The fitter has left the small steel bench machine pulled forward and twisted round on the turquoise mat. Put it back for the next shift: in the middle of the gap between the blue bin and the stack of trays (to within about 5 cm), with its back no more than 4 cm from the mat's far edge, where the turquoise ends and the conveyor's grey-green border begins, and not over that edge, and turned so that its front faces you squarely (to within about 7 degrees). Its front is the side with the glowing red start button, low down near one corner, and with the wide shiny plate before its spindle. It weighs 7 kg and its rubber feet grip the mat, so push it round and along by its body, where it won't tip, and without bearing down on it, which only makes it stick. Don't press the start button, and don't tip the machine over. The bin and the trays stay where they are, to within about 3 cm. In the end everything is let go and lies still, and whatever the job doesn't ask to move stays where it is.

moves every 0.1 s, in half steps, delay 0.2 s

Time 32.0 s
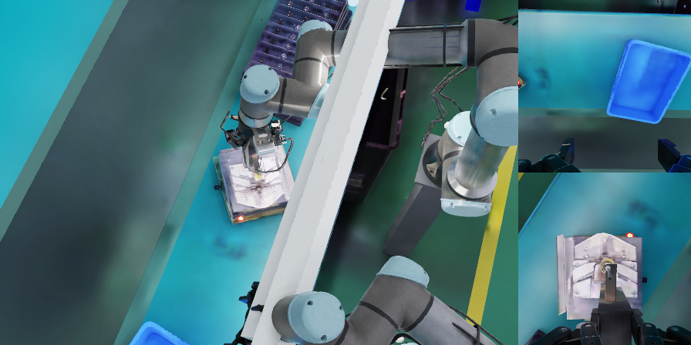C566 R493858426494600503403495476036 L484813309456589513469499405087

R502498495
R502498495
R502498495
R502498495
R502498495
R502498495
R502496493
R502496493500498500490
R502496493
R501496491500496500490
R499498492
R499498490500494500490
R499498492500494500490
R499498492500494500490
R499498492500494500490
R499498490500494500490
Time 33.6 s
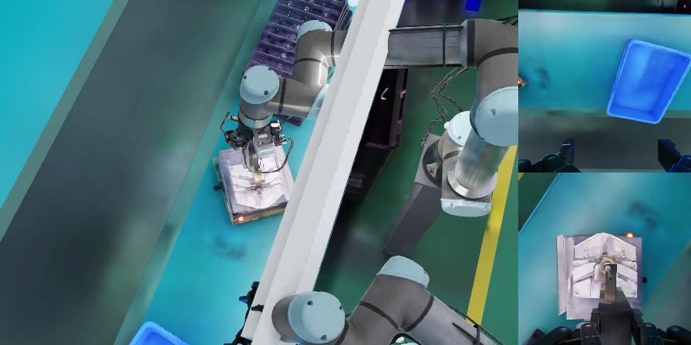C566 R493858426494600503404495474036 L484813309456589513469499405087

R499498490500494500490
R499498490500494500490
R499498490
R499498490498494501490
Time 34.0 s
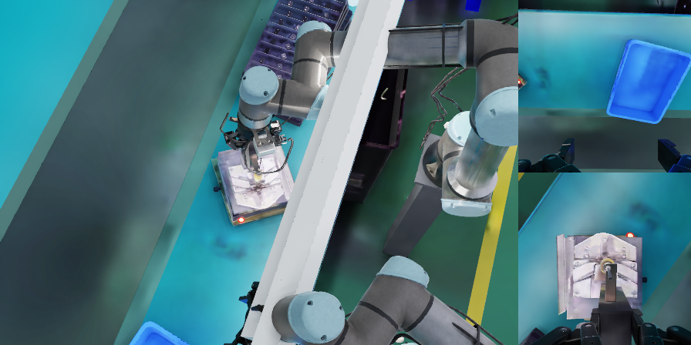C566 R492858425494600503404495472036 L484813309456589513469499405087

R499498490
R499498490498494501490
R499498490
R499498490500494500490
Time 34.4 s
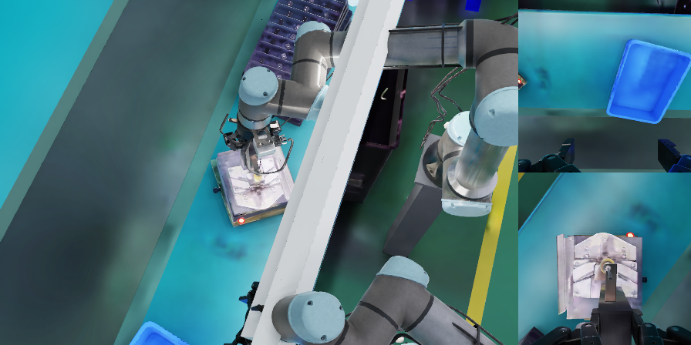C566 R492858425494600503405495470036 L484813309456589513469499405087

R499498490
R499498490500494500490
R499498490500494500490
R499498490500494500490
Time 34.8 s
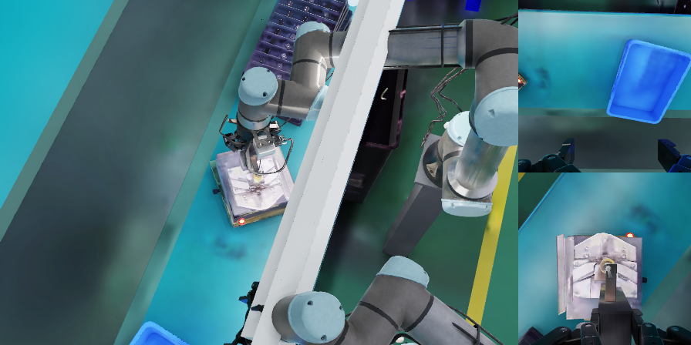C566 R492858425494600503405495469036 L484813309456589513469499405087

R499498490500494500490
R499498490500494500490
R497498491500494500490
R497498491500492500490
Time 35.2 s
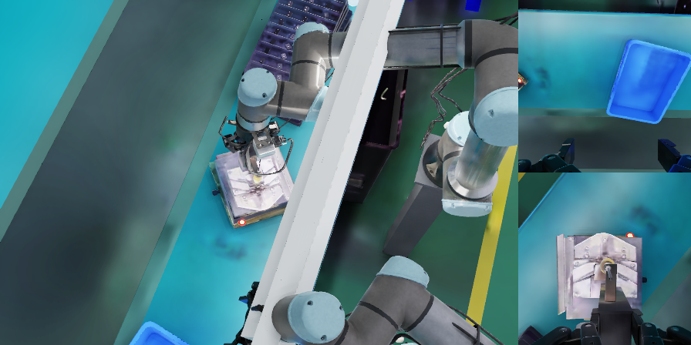C566 R491858424494600503406495467036 L484813309456589513469499405087

R497498491500492500490
R498498488498492501490
R498498488498492501490
R498498488498492501490
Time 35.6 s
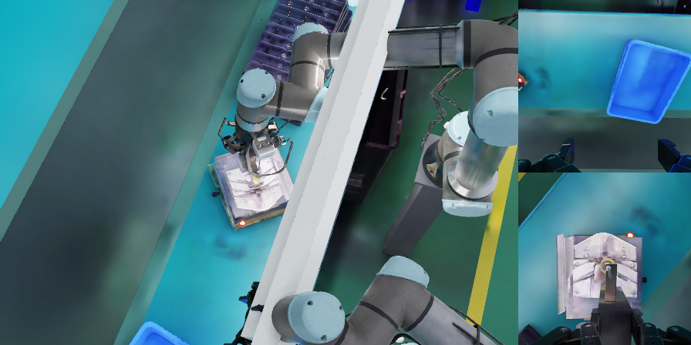C566 R491858424494600503407495465036 L484813309456589513469499405087

R498498488500492500490
R497498486500492500490
R497498486500492500490
R498498488500492500490
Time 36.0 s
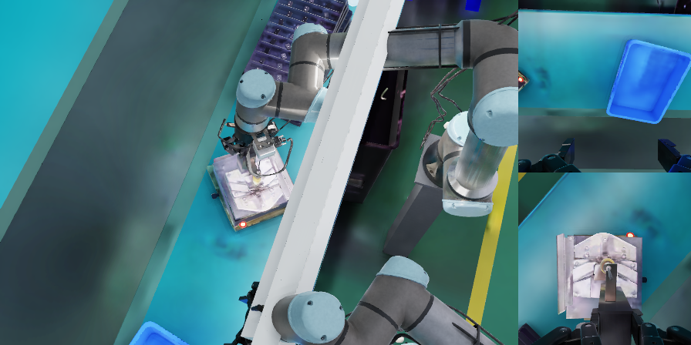C566 R490858423493600502408495462036 L484813309456589513469499405087

R498498488500492500490
R498498488500492500490
R498498488500492500490
R498498488500492500490
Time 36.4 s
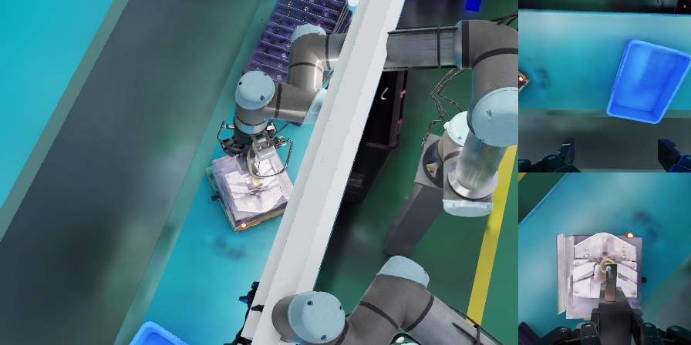C566 R490858422493600502409495459036 L484813309456589513469499405087

R498498488500492500490
R498498488498492501490
R498498488498492501490
R498498488498492501490
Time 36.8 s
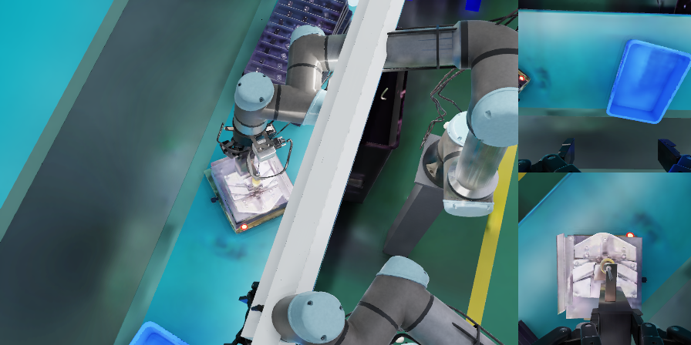C566 R489858421493600502410495457036 L484813309456589513469499405087

R497496486500492500490
R497496486500492500490
R497496486500492500490
R498498488500492500490
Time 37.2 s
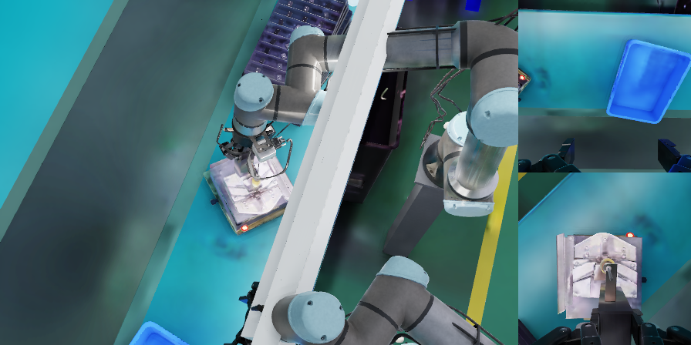C566 R489858421493600502411495454036 L484813309456589513469499405087

R498498488500492500490
R498498488500492500490
R498498488500490500490
R498498488500490500490
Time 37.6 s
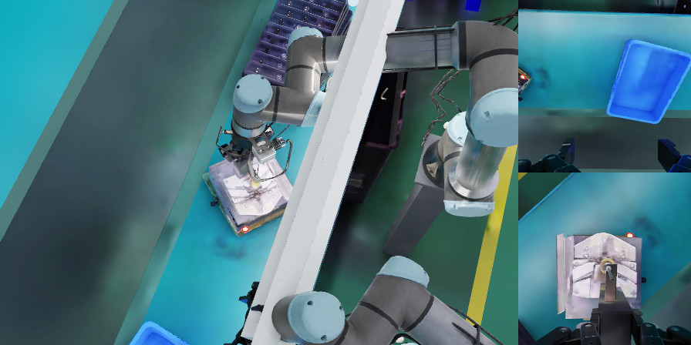C566 R488858419493600502413495451036 L484813309456589513469499405087

R498496488500492500490
R498496488500492500490
R498496488498492501490
R498496488498492501490
